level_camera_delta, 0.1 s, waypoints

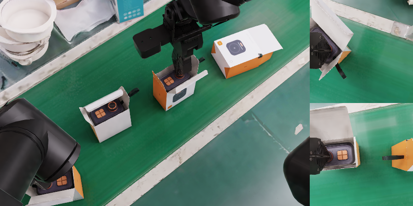R 69 839 518, 2 100 -1, -47 2 88, 0. L -255 839 221, 0 100 0, -84 0 54, 0. Camera 954, 0 89 45, 100 0 0

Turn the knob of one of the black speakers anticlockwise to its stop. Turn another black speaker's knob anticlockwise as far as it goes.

R498500501500440503500 L501502501501447500500
